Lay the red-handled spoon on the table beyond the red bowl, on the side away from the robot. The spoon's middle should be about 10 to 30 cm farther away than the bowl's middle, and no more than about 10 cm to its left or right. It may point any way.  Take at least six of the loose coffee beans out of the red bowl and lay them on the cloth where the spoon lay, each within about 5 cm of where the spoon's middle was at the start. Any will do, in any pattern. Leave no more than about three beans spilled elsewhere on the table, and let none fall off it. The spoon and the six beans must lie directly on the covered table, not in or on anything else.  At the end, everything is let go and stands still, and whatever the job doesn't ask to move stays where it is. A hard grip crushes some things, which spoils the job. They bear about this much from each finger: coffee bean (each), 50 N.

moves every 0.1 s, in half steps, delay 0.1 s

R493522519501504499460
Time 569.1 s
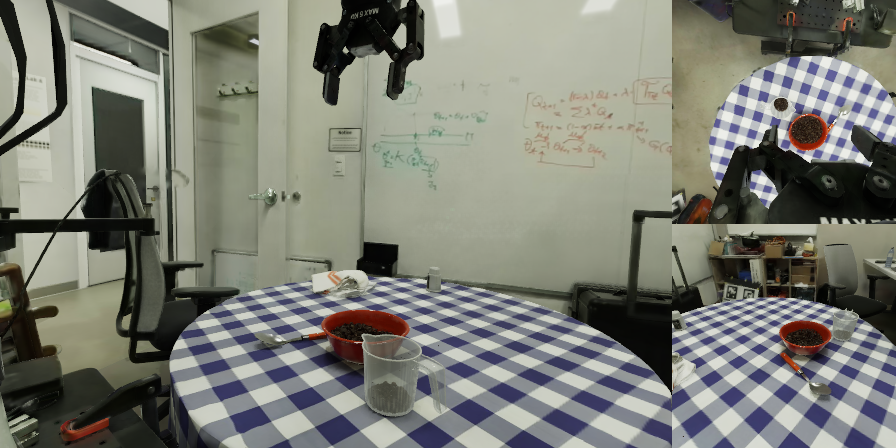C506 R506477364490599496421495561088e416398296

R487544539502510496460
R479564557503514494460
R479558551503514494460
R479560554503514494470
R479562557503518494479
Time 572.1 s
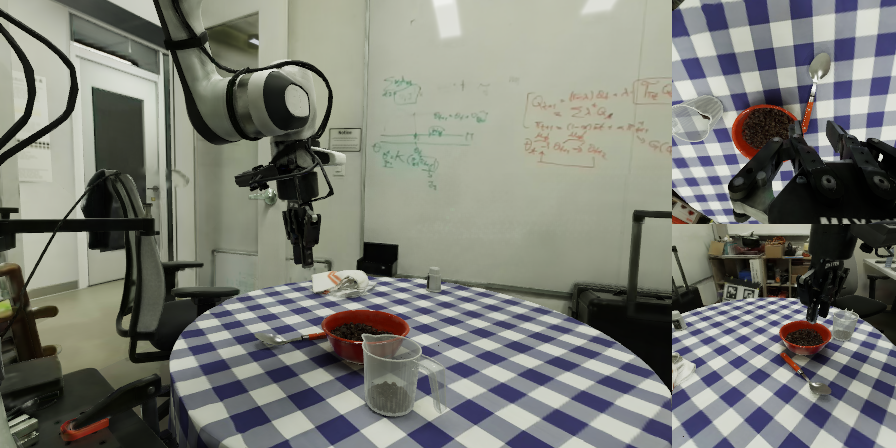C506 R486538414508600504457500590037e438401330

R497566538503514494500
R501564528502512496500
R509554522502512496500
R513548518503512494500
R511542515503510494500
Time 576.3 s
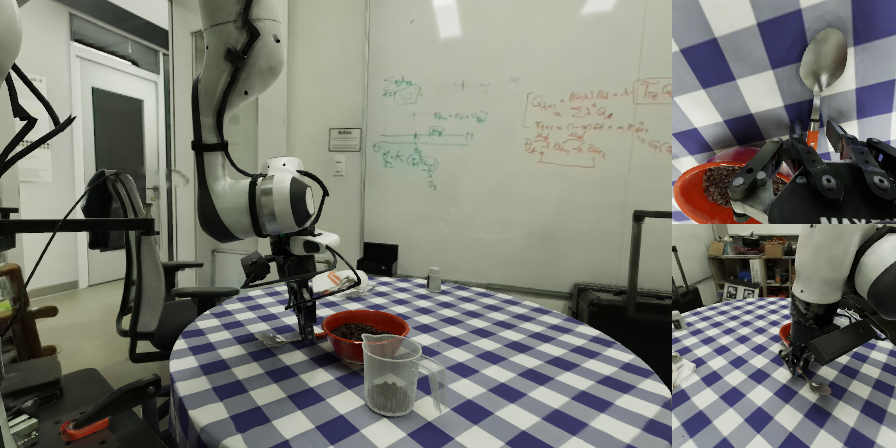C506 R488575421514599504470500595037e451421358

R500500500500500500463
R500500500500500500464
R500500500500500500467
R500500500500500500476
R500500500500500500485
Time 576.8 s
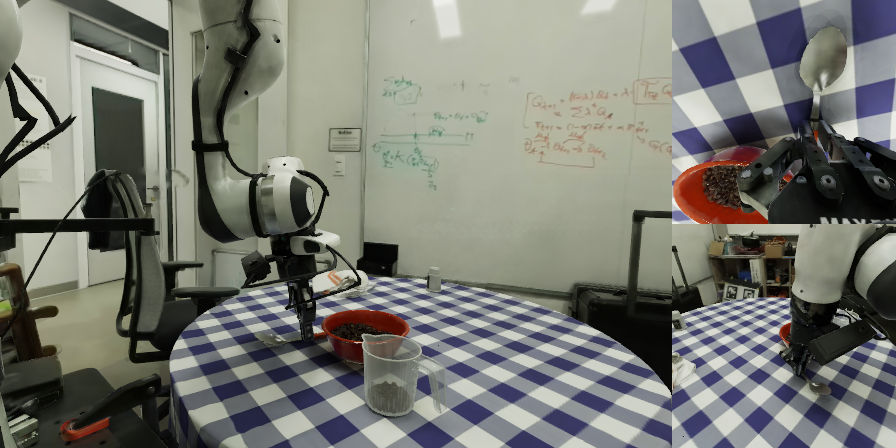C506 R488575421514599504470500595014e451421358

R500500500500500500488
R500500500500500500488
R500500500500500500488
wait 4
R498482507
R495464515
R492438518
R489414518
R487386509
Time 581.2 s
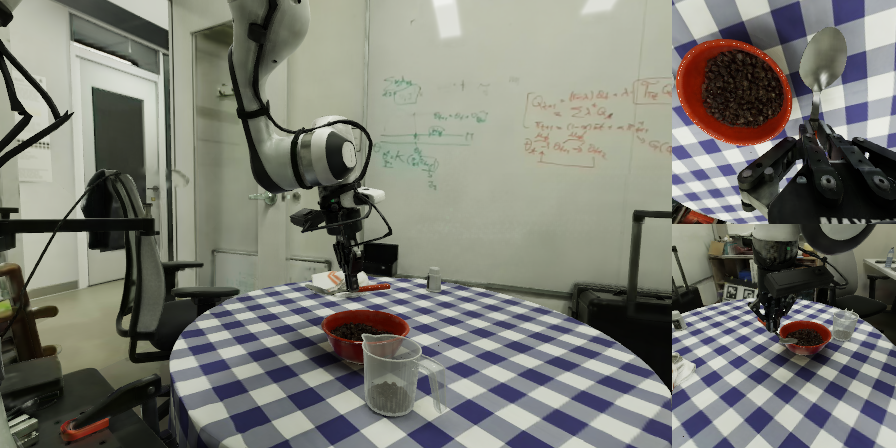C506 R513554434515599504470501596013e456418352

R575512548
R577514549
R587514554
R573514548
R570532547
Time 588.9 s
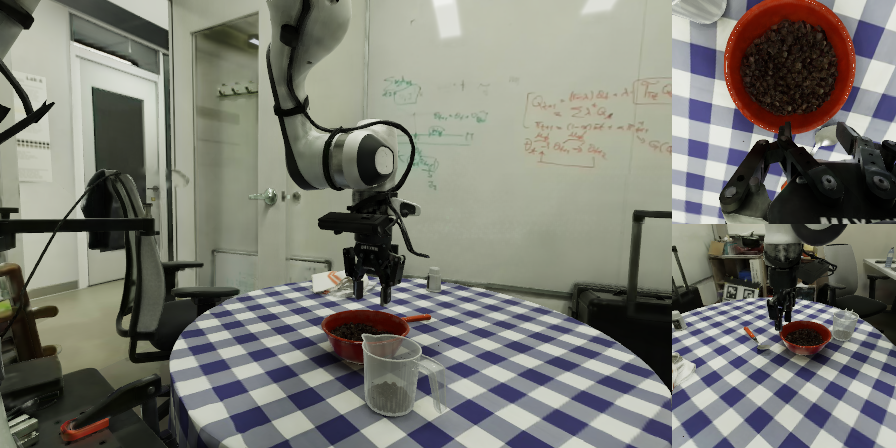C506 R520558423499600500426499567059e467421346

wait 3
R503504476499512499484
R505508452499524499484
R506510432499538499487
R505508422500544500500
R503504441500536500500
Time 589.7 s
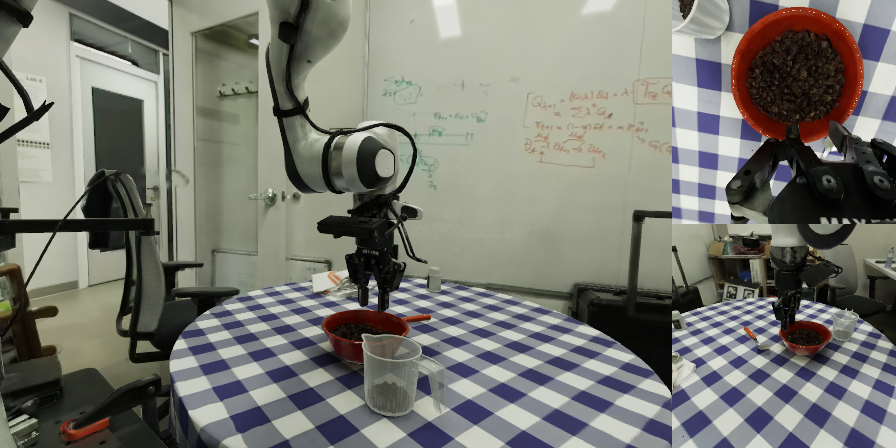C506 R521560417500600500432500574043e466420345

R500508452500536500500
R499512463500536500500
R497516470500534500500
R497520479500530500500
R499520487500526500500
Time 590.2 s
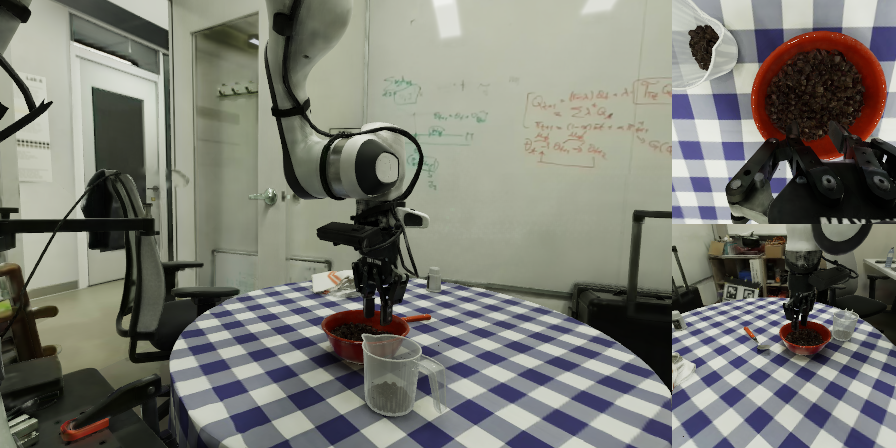C506 R521563408500600500448500586043e466418342

R499520496500522500500
R500522500500522500500
R500524503500520500500
R501528504500520500500
R503528506500518500500
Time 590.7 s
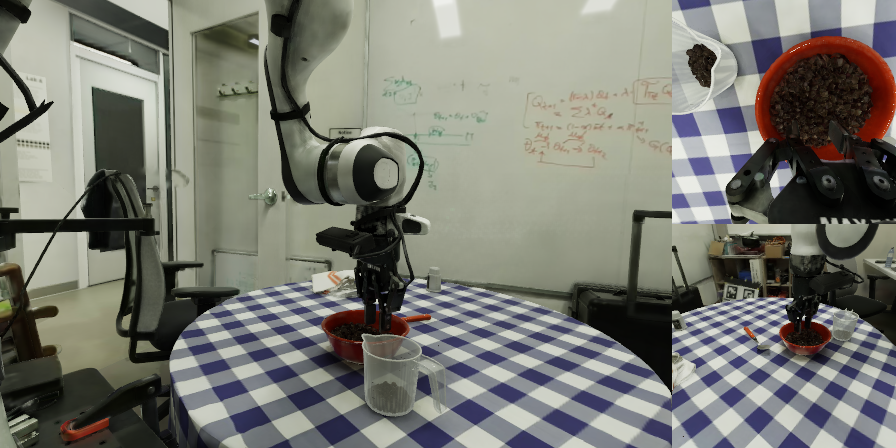C506 R521565406500600500456500590043e466419342

R503524506499514499500
R504520507499510499500
R502516509499508499500
R502512509500508500500
R504512507499508501500
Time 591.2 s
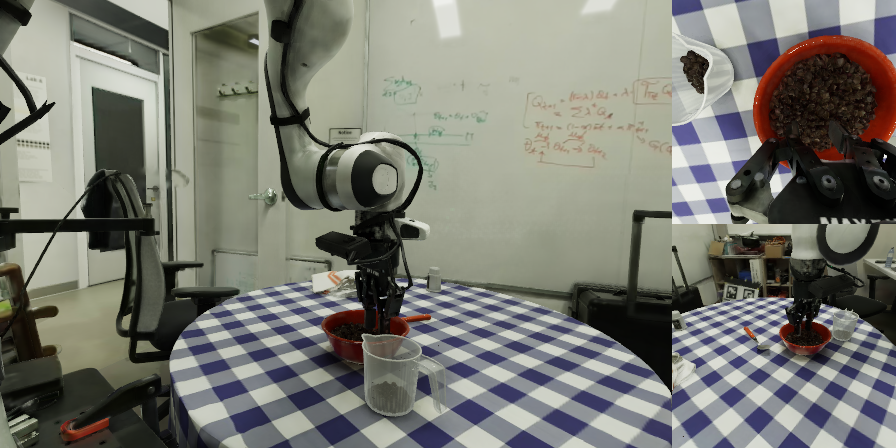C506 R520566406500600500460500591043e466420344

R504512507499506501500
R504510507
R505508509
R505504509
R507502507
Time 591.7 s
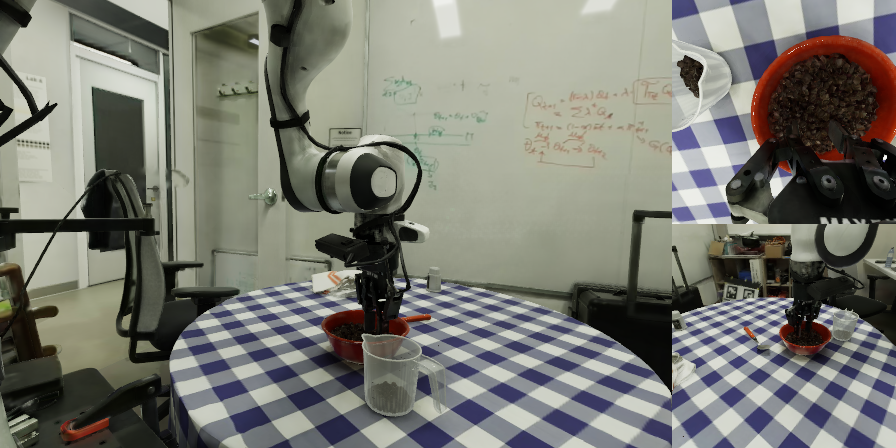C506 R520568406500600500462500592043e466420345

R506500503
hold
hold
R497498497
R496498496
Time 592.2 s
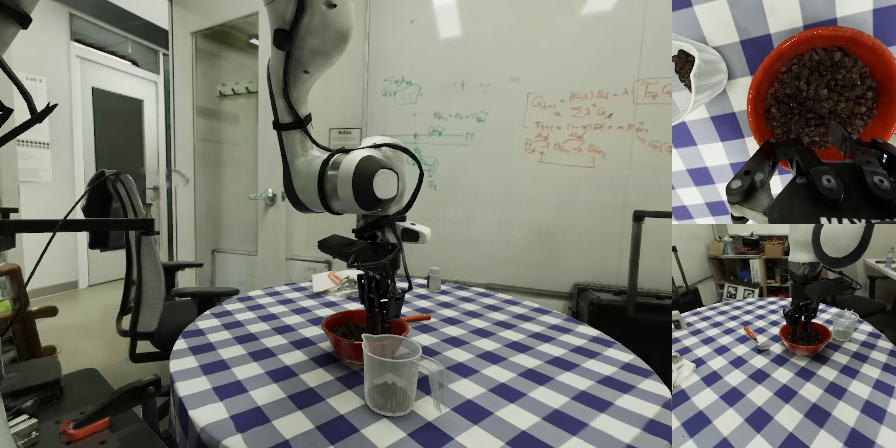C506 R521568407500600500462500593043e467421345

R496498496
R496498496
R497498497
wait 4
R499506499
R499512499
R499518499500502500500
R496524498
R497528500
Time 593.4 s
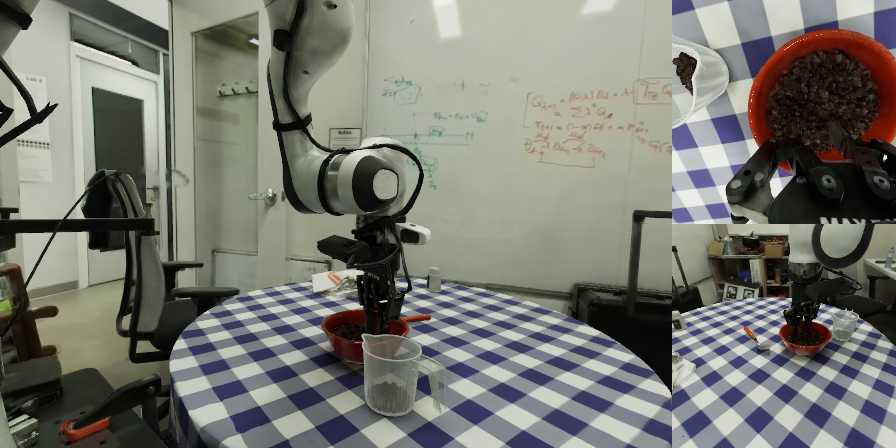C506 R521569407499600499462500593043e467421346

R500530500
R501526501
R504520504
R505516509
R505514509503502494500
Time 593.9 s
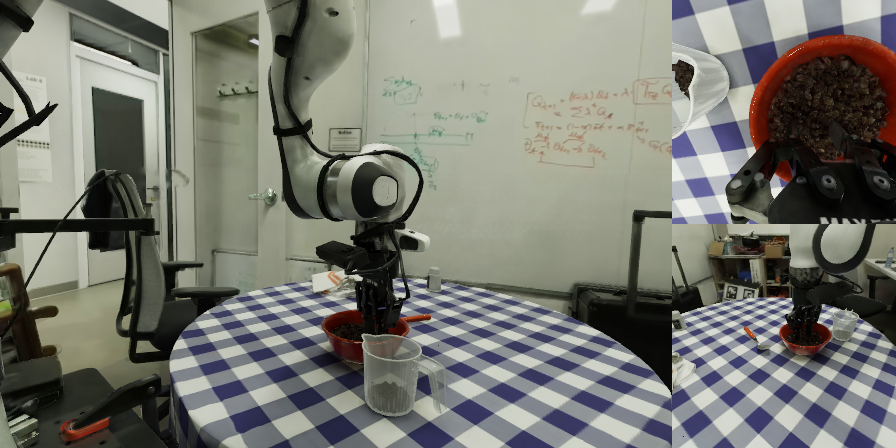C506 R520571405498600498463501593043e468422346

R507512510503502494500
R505510509
R503508506
R501506504
R501506501
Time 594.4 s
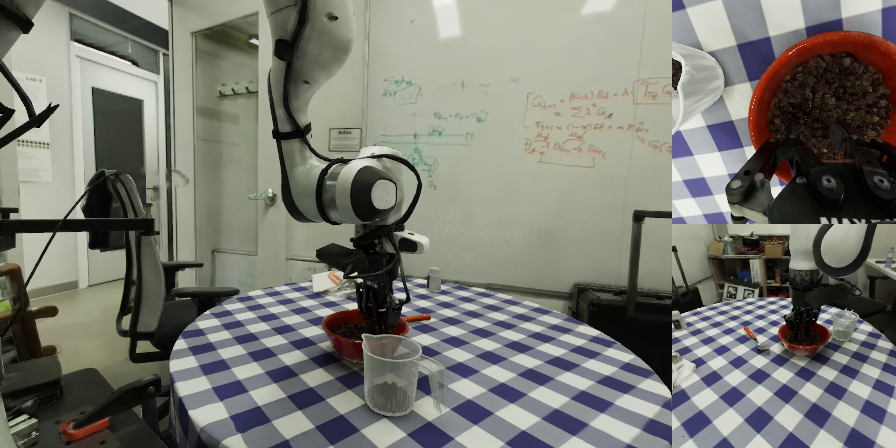C506 R520572407500600500464500593043e468423347

R500506500
R499504499
R499504499
R499504499
R499504499
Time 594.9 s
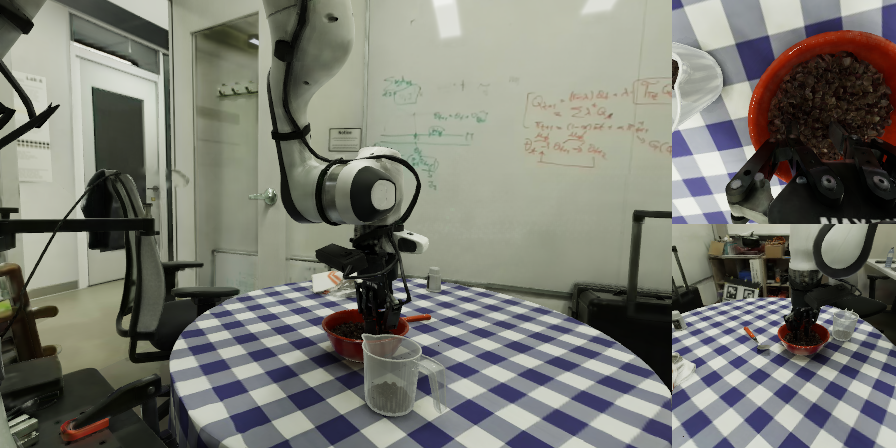C506 R520572407500600500464500593043e468423347

R499504499
R499504499
R499504499
R499504499
R494504497
R490504495
R490504495
R490504495
R490504495
R490504495
R490504495
R490504495
R490504495
R490504495
R490504495
R490504495
R490504495
R490504495
R490504495
R490504495501500501460
R490504495501500501460
R490504495501500501460
R486504496500500503469
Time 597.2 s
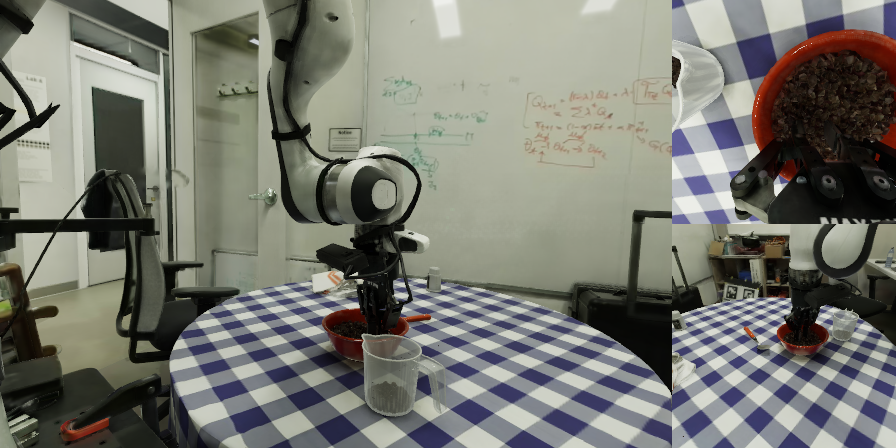C506 R521572407501600500464501593022e468423347

R483504496500498503478
R482506498500498503483
R482506498500498503484
R482506498500498503484
R482506498
R482506498
R482506498
R482506498
R482494498
R482482498
R482460498
R482438498
R482438495
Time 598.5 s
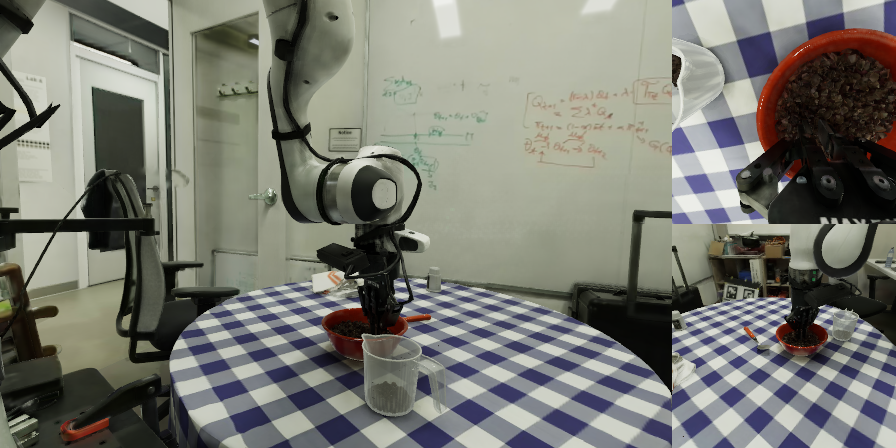C506 R521571407501600500463500593016e467423347

R485442489
R484452482
R483460481
R483466481497500506490
R483466481497500506490
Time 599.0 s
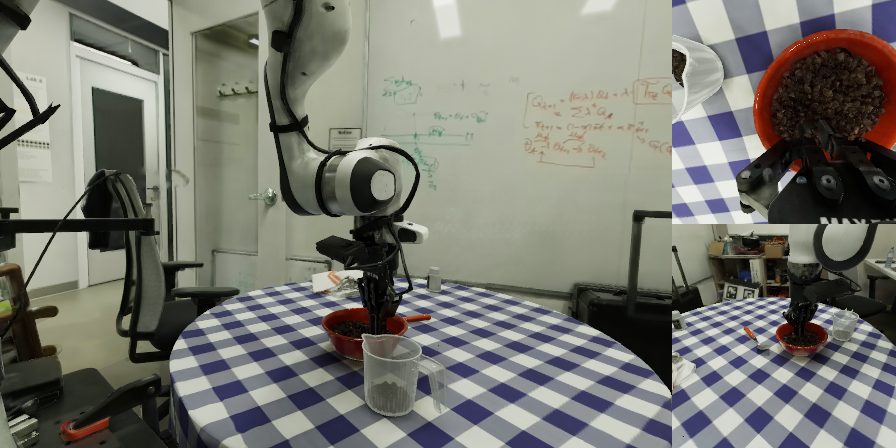C506 R521568408502600500463500593016e466420346

R487468485
R492472491
R496482496
R500494497
R503504497
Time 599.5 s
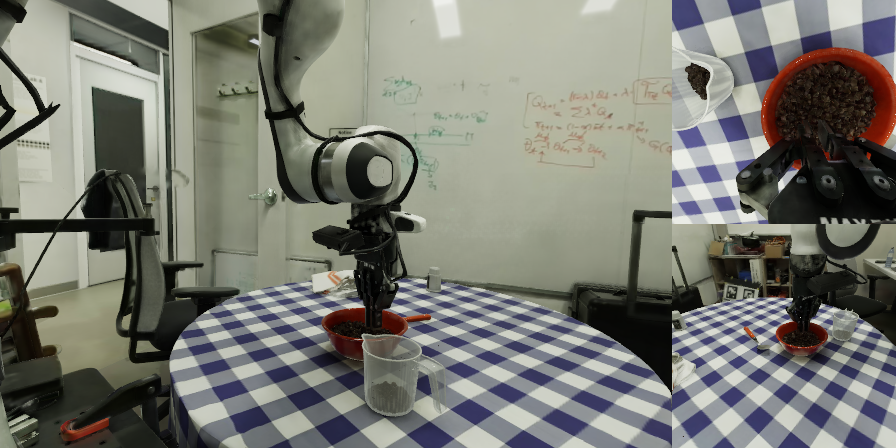C506 R519563406500600499464501593016e464418344

R504508499
R504508502
R503506506
R502506509
R502506509
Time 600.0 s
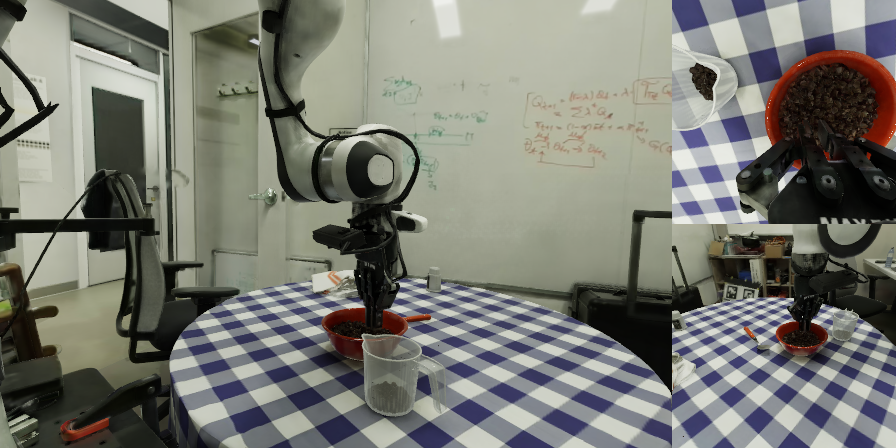C506 R519563405500600499463500593016e464417343

R504506507
R505506506
R505506506
R505504506
R507502507
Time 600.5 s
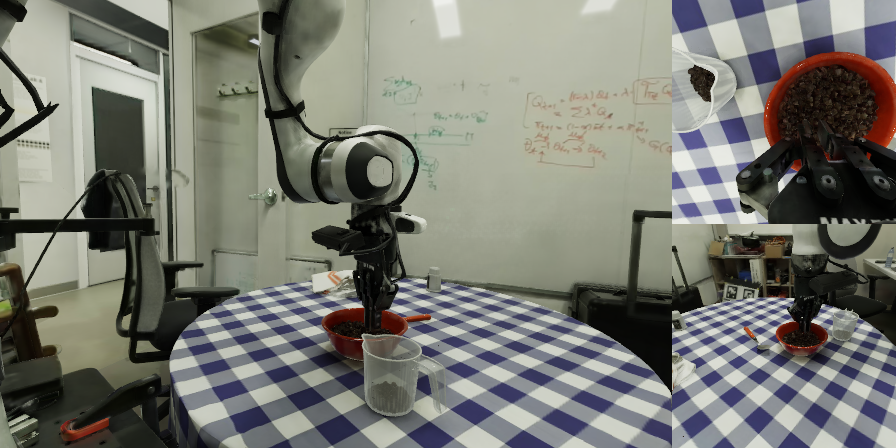C506 R518564405499600499463500593016e464417343

R507500505
R506500503
hold
hold
hold
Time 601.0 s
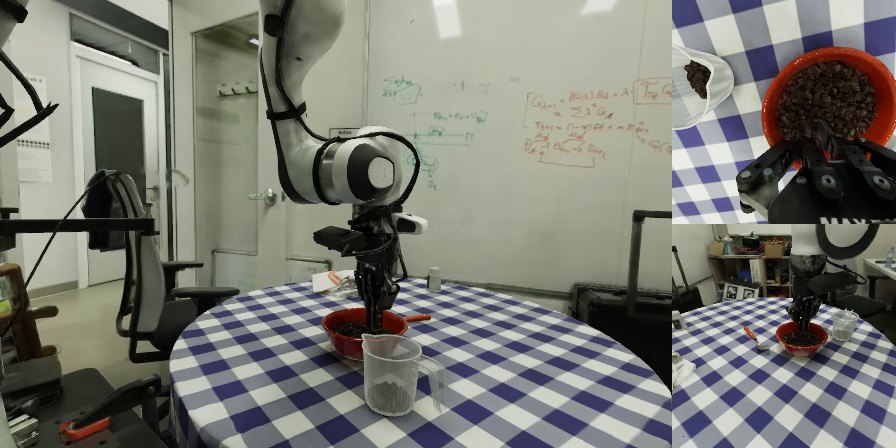C506 R519564406500600500463500593016e463417344

hold
R474472507497500494490
R448444517496498490490
R421446526495498486490
R401452525494496484490
R394466515492498485490
R395476509494498487490
R402482505494500487490
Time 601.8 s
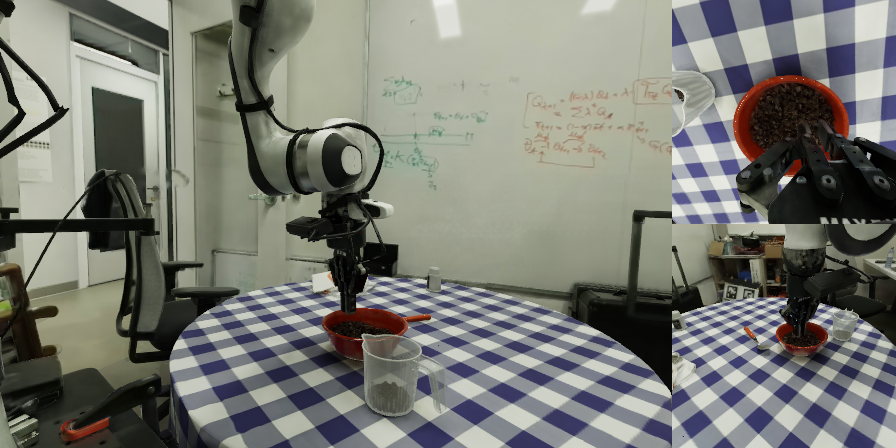C506 R506559415505600498460504592016e456414346

R406484504495500486490
R411500505494498484490
R416514506495498483490
R433518501495498486490
R462532494496500487490
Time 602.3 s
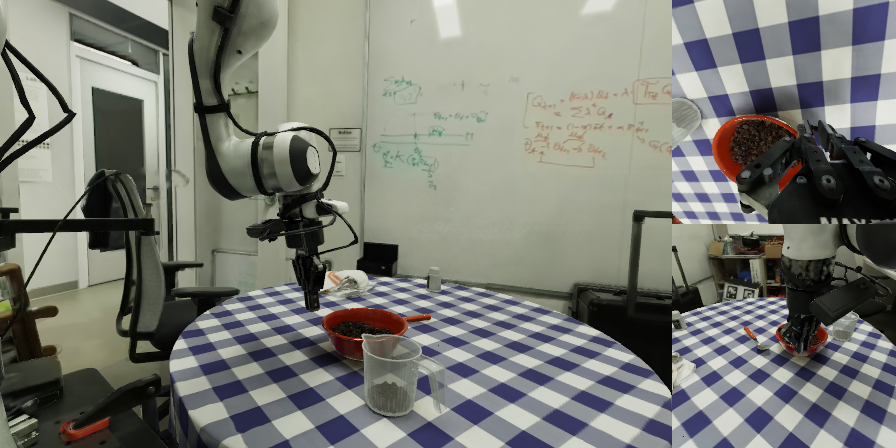C506 R488561420513599495459510591016e448413350

R488542489498500489490
R505548485498500491490
R508548485498500491490
R506536489499500493490
R506528495499500493490
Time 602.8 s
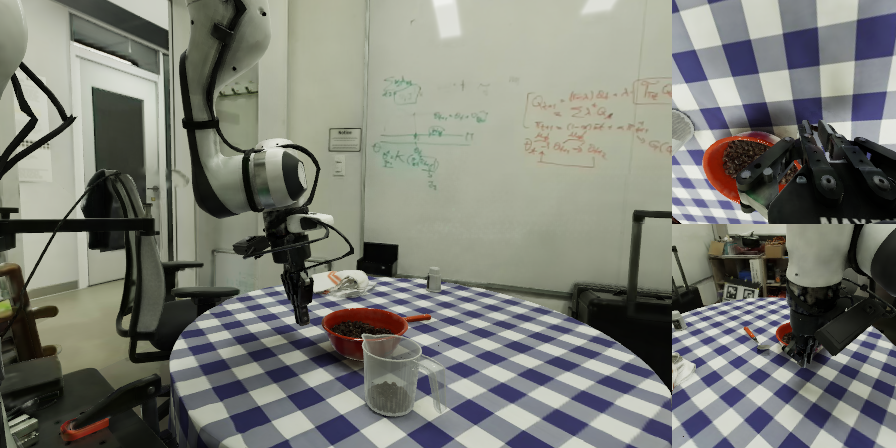C506 R486568418517598494459513590016e447416355

R504520499
R506518500
R507512502
R506514500
R506514500
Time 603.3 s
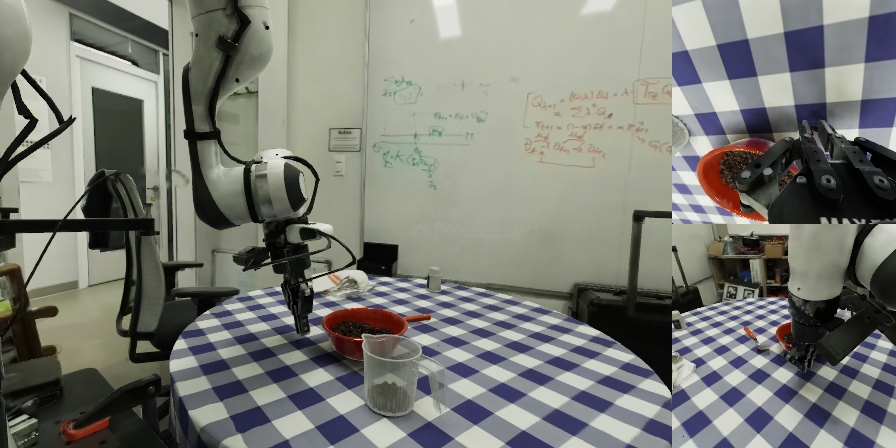C506 R487572418517598494459513590016e447418357

R504514502
R503512500
R503508500500500497514
R503504500500500497509
R503500500499500496509
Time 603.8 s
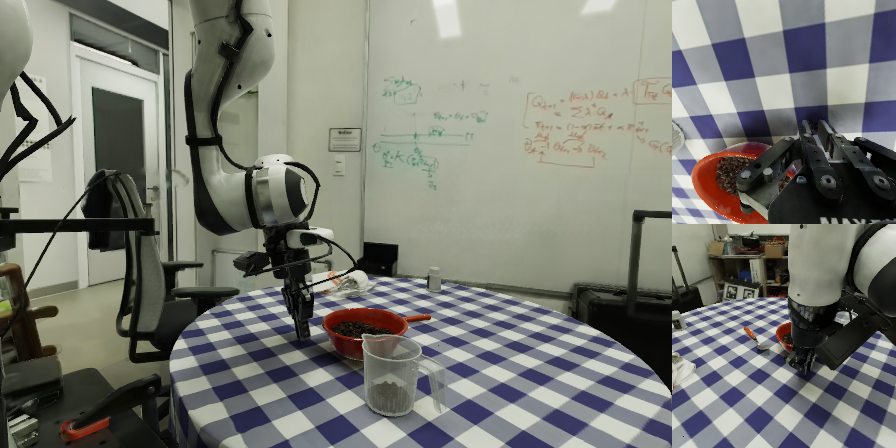C506 R487574418517598494459513590020e448419359

R503498500
R503498500
hold
hold
hold
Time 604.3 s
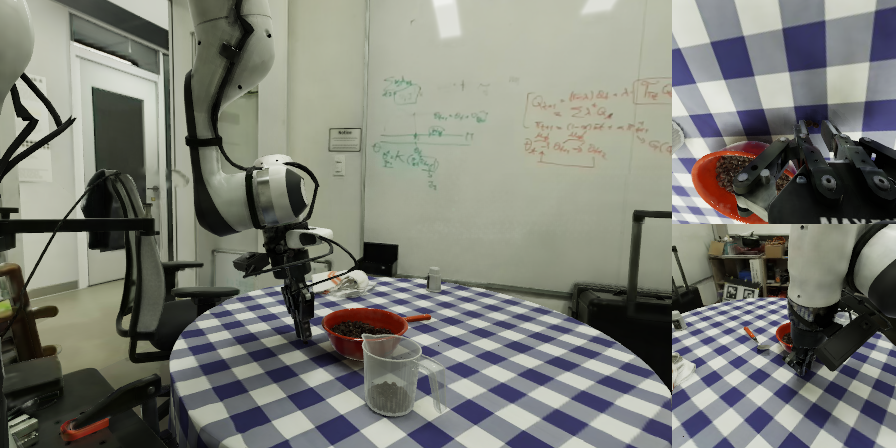C506 R487574418518598494459513590025e447419359

hold
hold
hold
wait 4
R497462500500492503500
R491426502498486504500
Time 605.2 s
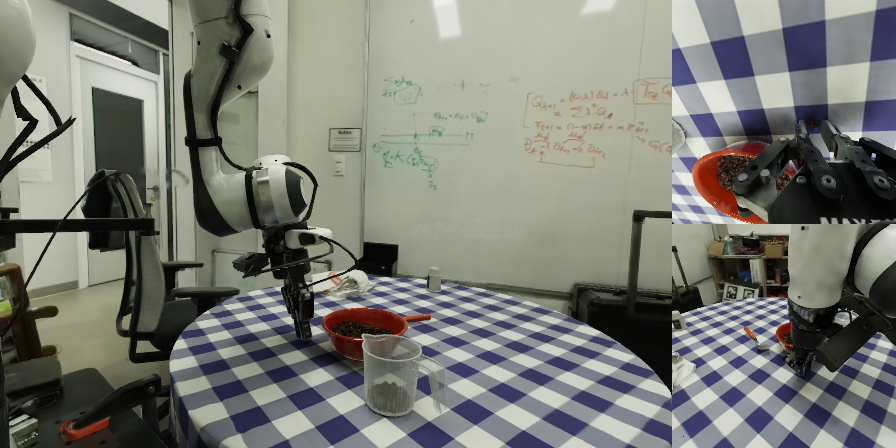C506 R487574418519598494459514590025e447419358

R494402500500472508509
R499386496499462511509
R525406480501454516507
R547430463499452517500
R566460451499452517500
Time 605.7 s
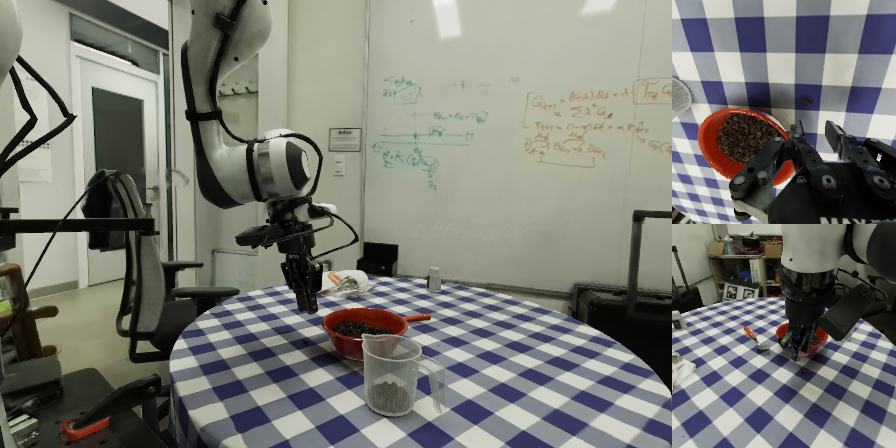C506 R491559420517599496441513579034e448413350

R576480450499452517500
R553490460501462516500
R555492469502462514500
R558494480502460514500
R549494488502466511500
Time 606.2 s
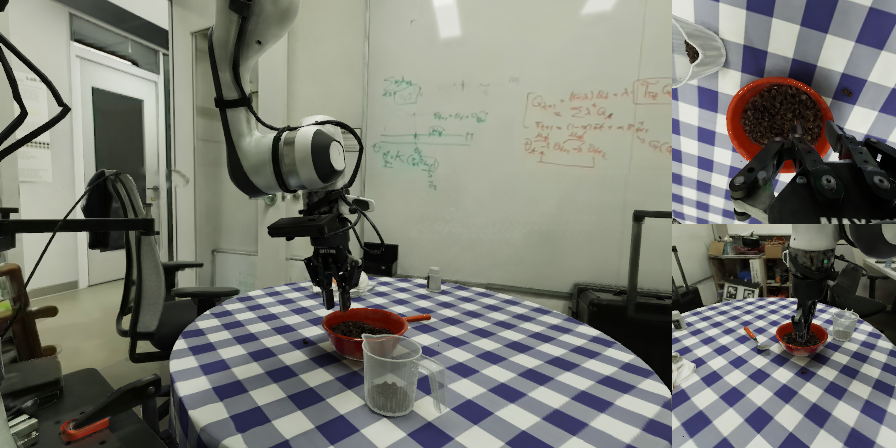C506 R505558412510599498423509563034e454412344

R547508490501466513500
R540520494502466514500
R533526497502468514500
R523532501504472513500
R513532505504476510500
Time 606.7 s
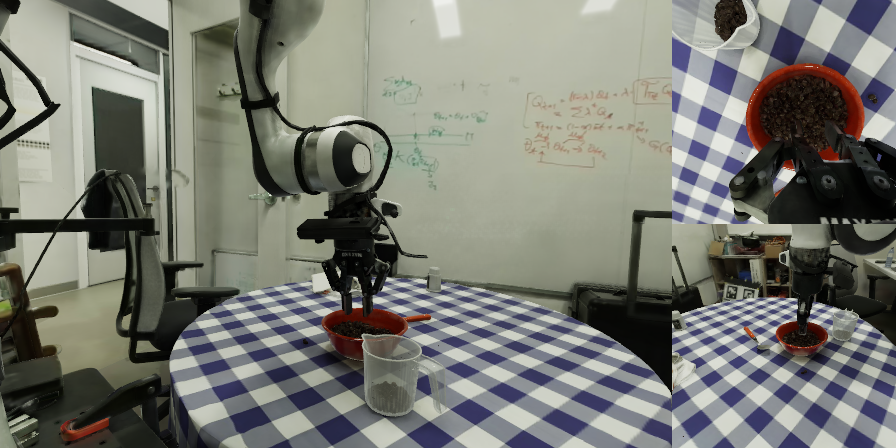C506 R513560409506600498412506547034e460415342

R504530507504478510500
R501526510505482509500
R502522511505484509500
R504518510504486507500
R504518510505486506500
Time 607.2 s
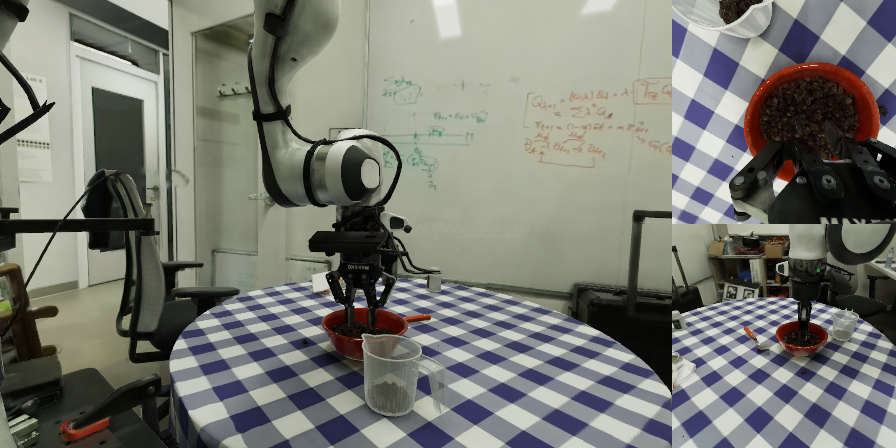C506 R514566409503600497408503538034e465418343

R504516507505488506500
R502510509505490506500
R502506509507492505500
R502500509507494505500
R502498509506496503500
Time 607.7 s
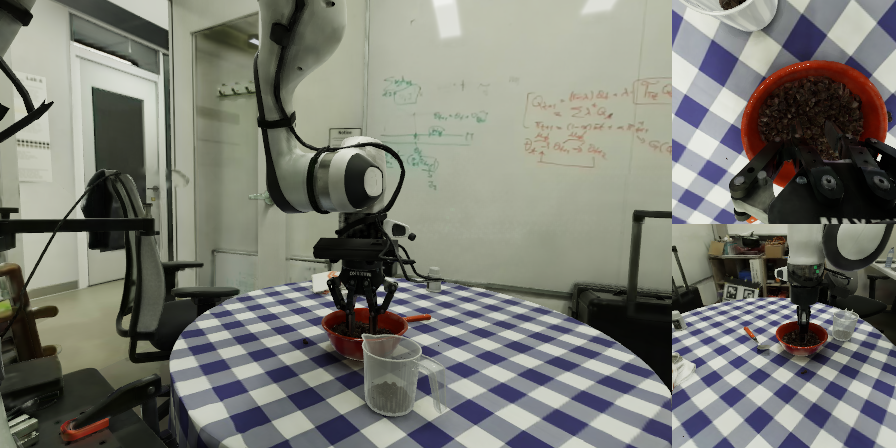C506 R514568409501600497406502534034e467420344

R501496507506496503500
R501498507506498503500
R500498506506498503500
R501500504
hold
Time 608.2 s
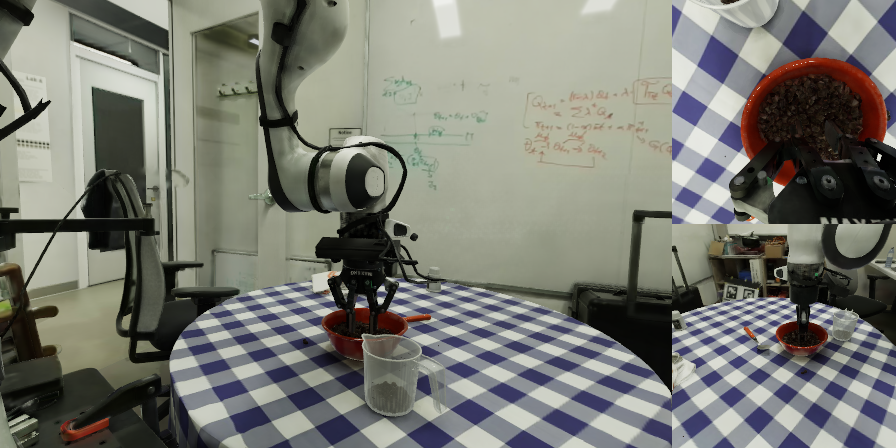C506 R514567410500600499406500533034e467420343

hold
hold
hold
hold
hold
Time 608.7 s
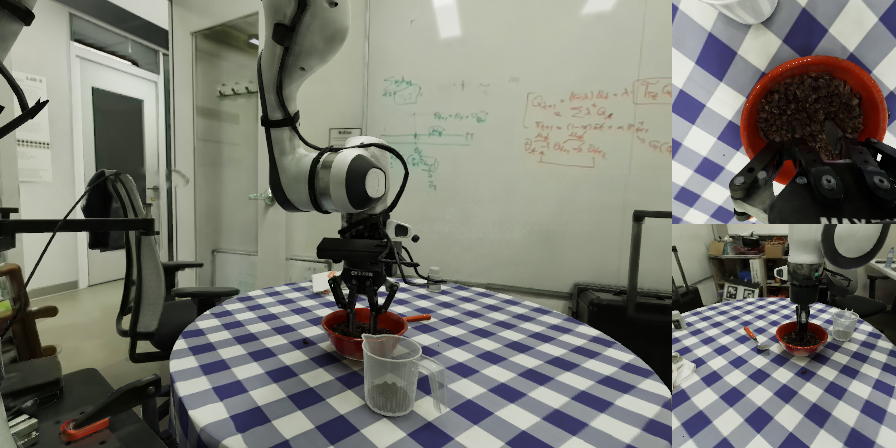C506 R514568410500600500406500533034e468420343

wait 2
R499506499
R499512499
R499518499500498500500
R500522497
R501524499
R503524497499496499500
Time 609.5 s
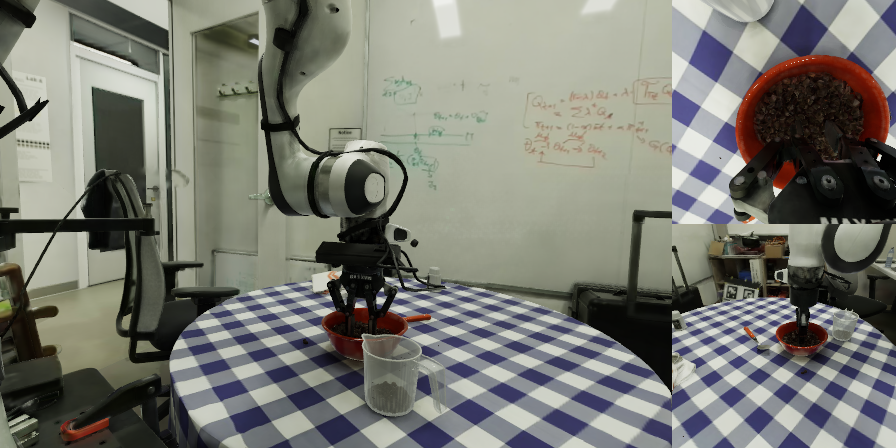C506 R513570410499600501405499533034e469421344

R506518497
R509510498
R506508497
R506508497
R506508497
R506508497
R506508497
R506508497
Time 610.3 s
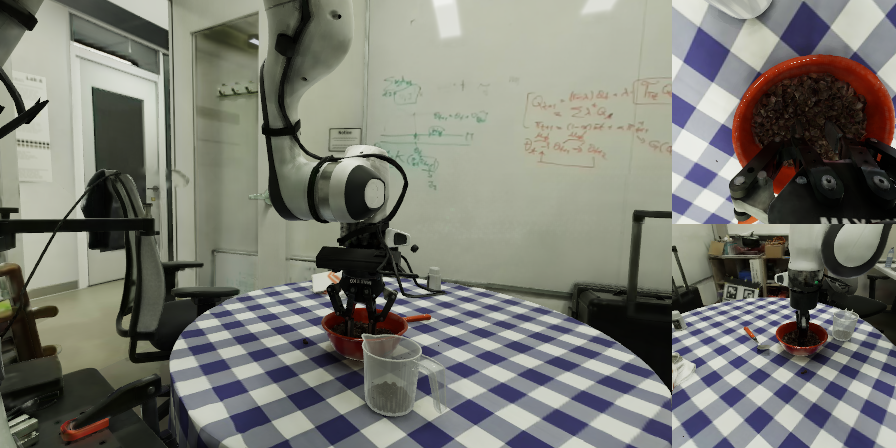C506 R514571410499600501405499531034e469422344

R504508496
R504508496
R504508496
R504508496
R504508496
R504508496
R504510496
R504512496
R504512496
R504512496
R504512496
R504512496
R504512496
R504512496
R504512496
R504512496
R504512496
R504512496
R504512496
R503512497
R504512496
R504500496
R504488496
R505488493
R505488490500504500500
R503488492
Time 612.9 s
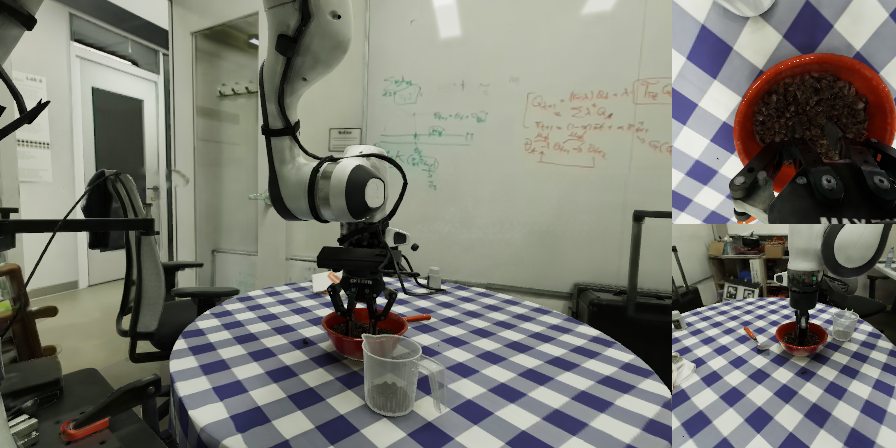C506 R514571411500600500405500531034e469422344

R502488493
R500488492
R499488493
R499488493
R499488493
R499488493
R497488494
R496490496
R492492497
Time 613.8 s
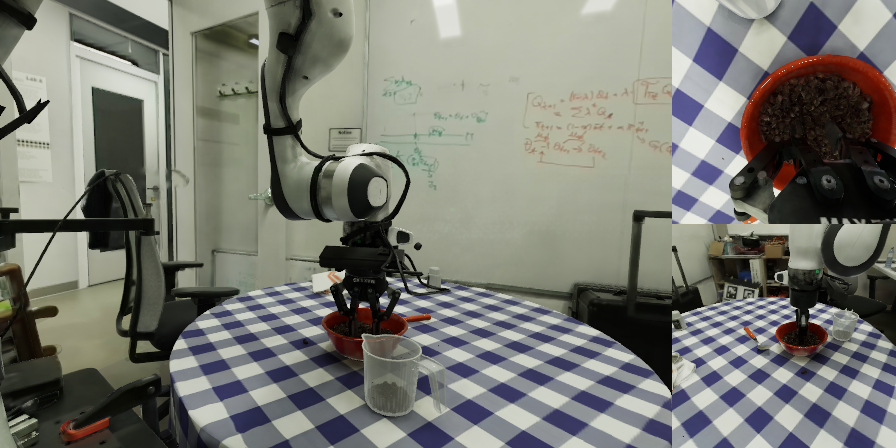C506 R516571410500600501405500532034e469422344

R489496497
R489498497
R490498498
R494498500
hold
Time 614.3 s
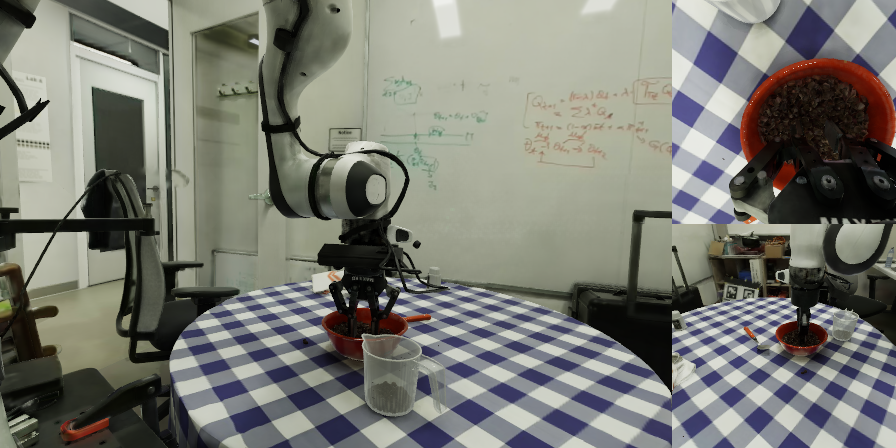C506 R515570409500600501405500532034e469421343

hold
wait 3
R501490501
R501478501
R501466501
R501460501
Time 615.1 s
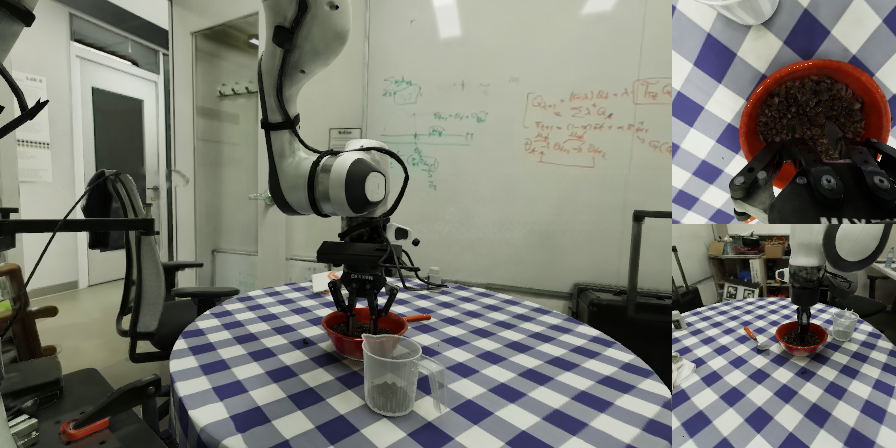C506 R514568409500600500405500532034e468420343

R501474499
R500492497
R499510496
R497522497
R499526499
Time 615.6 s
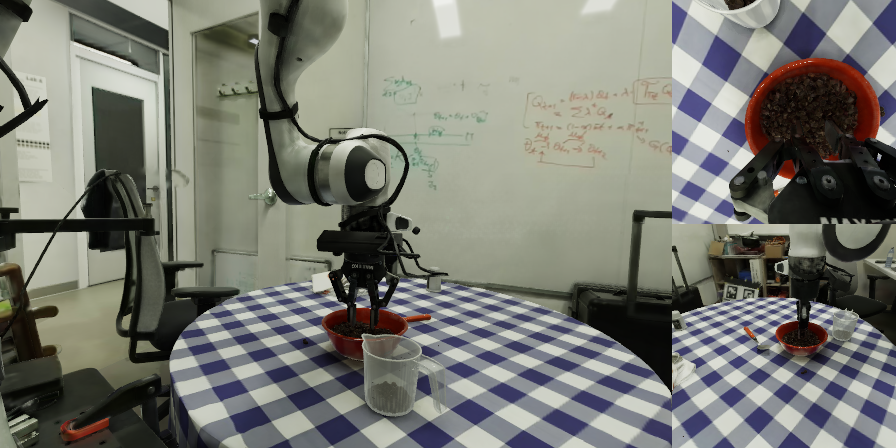C506 R514565410500600500406500533034e466418341

R501522501
R506520503
R507518505
R508516506
R508516506
R508516506
R508516506
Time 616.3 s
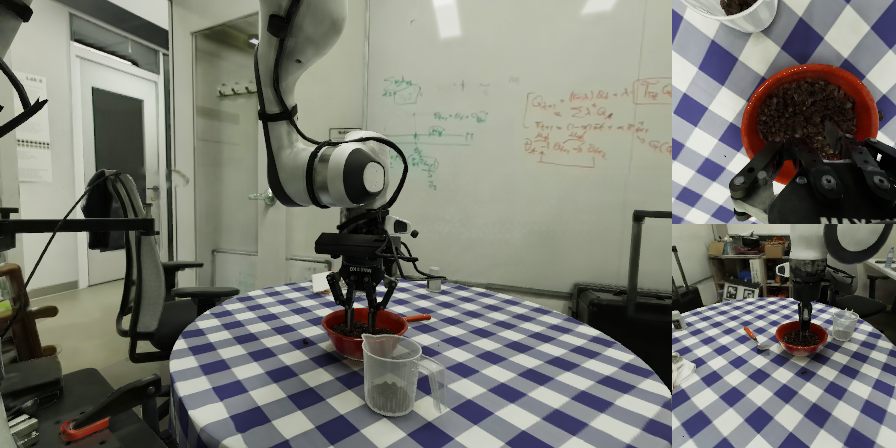C506 R513566409499600499406499533034e467419342

R510512508
R510508505
R508502506
R507498505
R504498504
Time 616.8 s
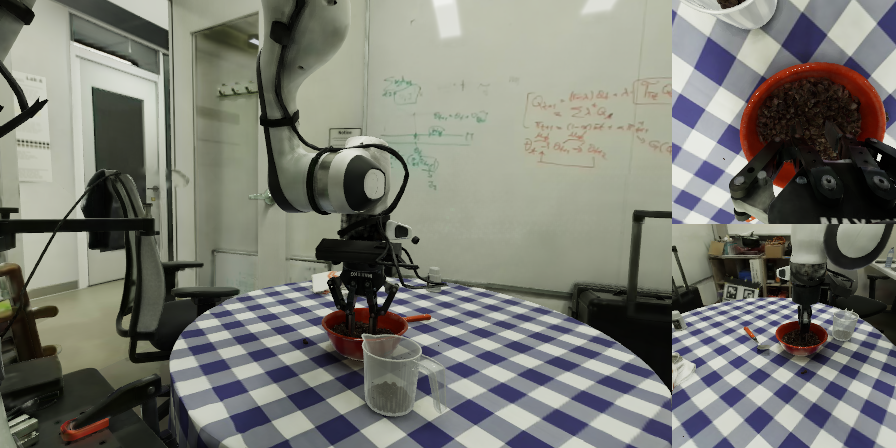C506 R514568409499600501406499533034e468420342

R503498503
hold
hold
R499508499
R499514499
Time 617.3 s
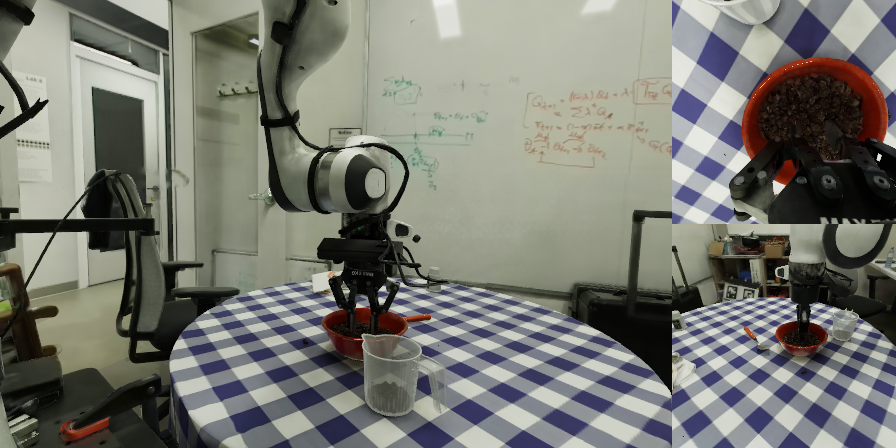C506 R515568410500600501405500532034e468420343

R499520499
R500522500
R501522501
R501522501
R503516503
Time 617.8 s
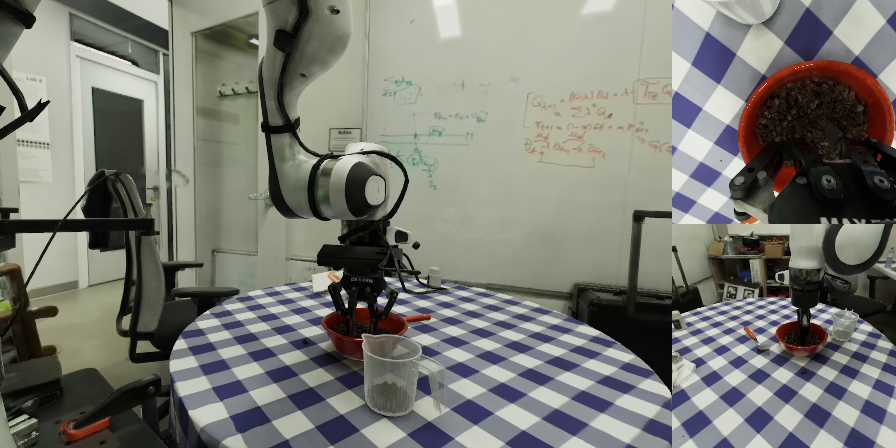C506 R514571409500600500405500531034e469421344

R501510504
R500506503
R500506503
R500506503
R500506503
R500506503
R500506503
R500506503
R499506501
R499506501
R500506500
R500506500
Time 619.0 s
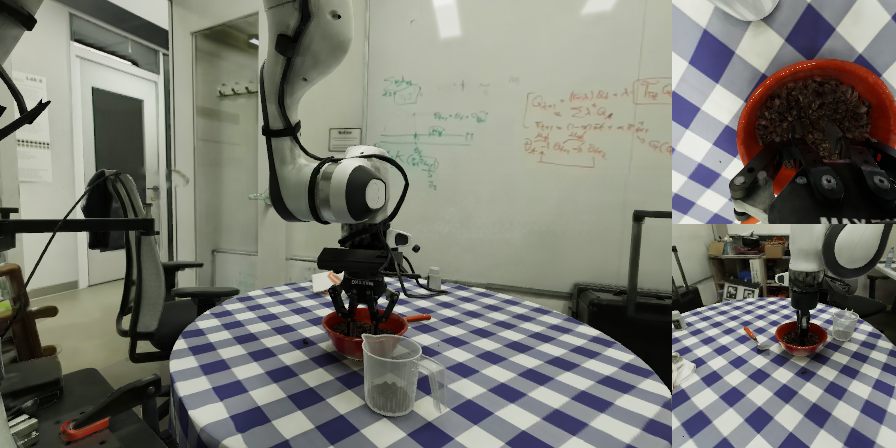C506 R515572410500600500405500531034e469422344

R500506500
R500508500
R500510500
R500510500
R500510500
R500510500
R500510500
R500510500
R500510500
R500510500
R500510500
R500510500
R500510500
R500510500
R500510500
R500510500
R500506500499502501467
R500504500499502501467
R499492499499502501469
R500482494499502501479
R499462490499502501486
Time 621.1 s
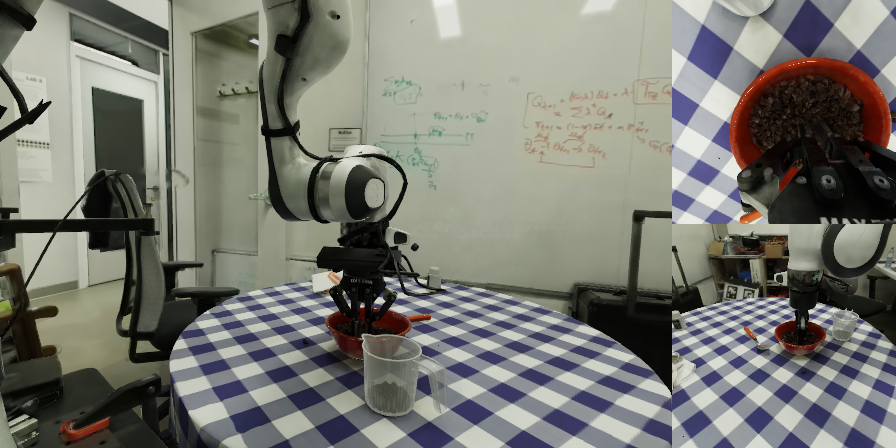C506 R515571411501600501405500532006e469422345

R498442489497500503494
R498442489497500503494
R494446487497500503494
R489456485
R485464484
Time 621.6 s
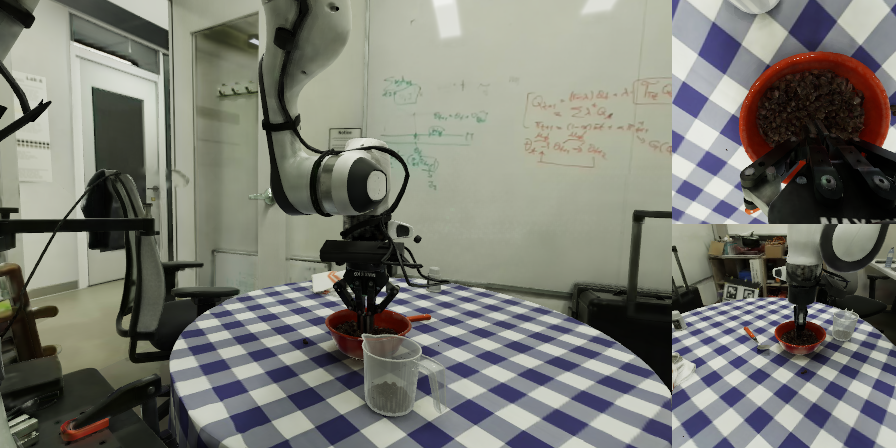C506 R516568412502600501405502532006e468421344

R482470484497500506494
R482470484497500506494
R485472484
R489478485
R492488485
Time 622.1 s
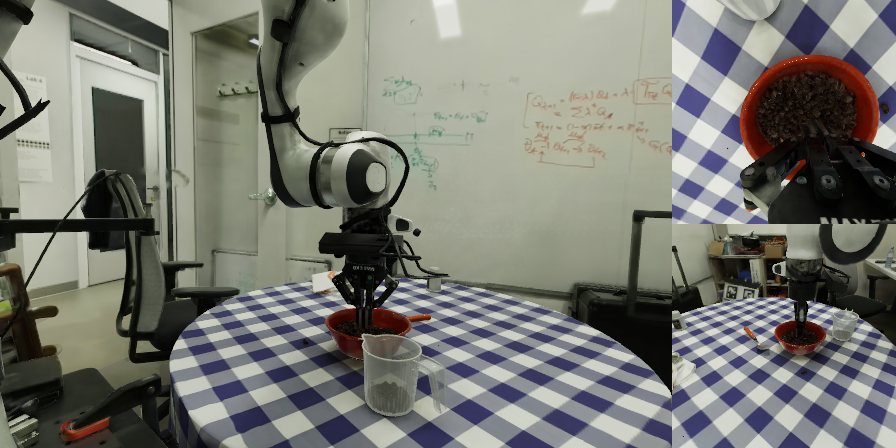C506 R515564411500600500405500532006e466419342

R495496491
R497504497
R499506501
R501506504
R503504506
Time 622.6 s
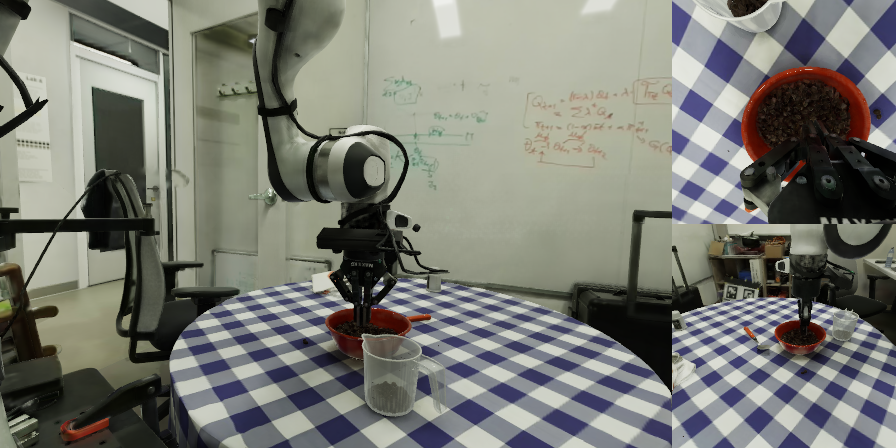C506 R514563409500600500405500532006e465417341

R504504507
R504504507
R504504507
R504504507
R504504507
R504504507
R481476520
R457450533
R434452546
R418456547
R410470538494506500494
